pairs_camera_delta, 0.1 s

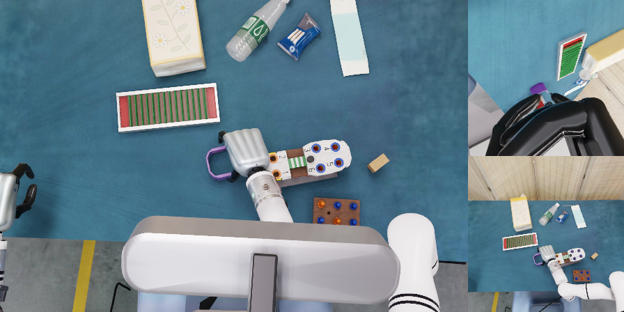R -18 10 1068, -63 28 73, -23 -96 18, 82, tips -29 85 131, -40 150 140, -43 79 92, -54 79 74, -68 84 61. L -408 52 940, 62 -25 74, -4 -96 -29, 13, tips 28 99 112, 53 112 132, 49 78 87, 63 78 74, 72 83 55. Camera 1117, 0 -19 -98

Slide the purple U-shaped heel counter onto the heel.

R: position x=-5 y=+0 z=+4 rotation rx=+0.0 ry=-0.2 rz=-0.1 grip=+6 thumb thumb_x=+0 thumb_y=+1 thumb_z=-1 index index_x=+0 index_y=+0 index_z=+0 | L: position x=-6 y=+1 z=-2 rotation rx=+0.5 ry=+0.3 rz=-1.0 grip=+5 thumb thumb_x=+0 thumb_y=+0 thumb_z=-1 index index_x=+0 index_y=-1 index_z=+0 ring ring_x=+0 ring_y=+0 ring_z=+0
